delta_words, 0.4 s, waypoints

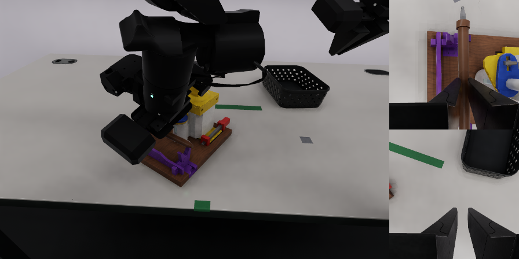R 270 108 400, -12 90 41, 96 0 29, 14. L -53 223 299, -17 90 41, 56 -25 79, 11. Camera 301, 1 60 80, 100 -2 0

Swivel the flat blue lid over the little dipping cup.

R left 1 down 1 tipaway 0 close 1 L left 1 down 7 near 1 tipaway 0 close 11
